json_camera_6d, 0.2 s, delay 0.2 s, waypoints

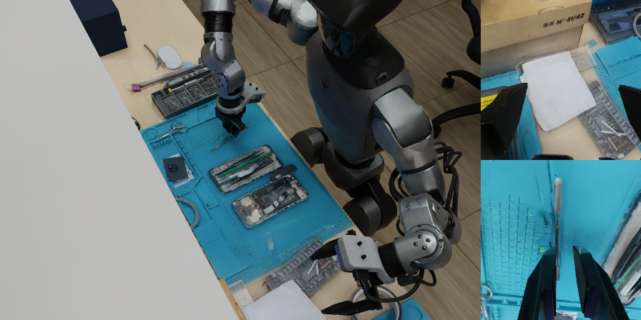R -20 -66 1071, 2 60 80, 67 59 -46, 14. L 130 194 723, -80 40 44, -10 -82 56, 82. Camera 857, 0 -59 -81
{"right": {"position": [-0.020, -0.066, 1.071], "rotation": [0.745, -0.542, 0.388, 0.667, 0.589, -0.457], "gripper": 0.014}, "left": {"position": [0.130, 0.194, 0.723], "rotation": [-0.588, -0.410, -0.697, -0.096, -0.821, 0.564], "gripper": 0.082}}

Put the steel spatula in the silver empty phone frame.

{"right": {"position": [-0.024, -0.062, 1.083], "rotation": [0.745, -0.542, 0.388, 0.666, 0.597, -0.447], "gripper": 0.012}, "left": {"position": [0.130, 0.194, 0.723], "rotation": [-0.588, -0.411, -0.697, -0.096, -0.820, 0.564], "gripper": 0.082}}
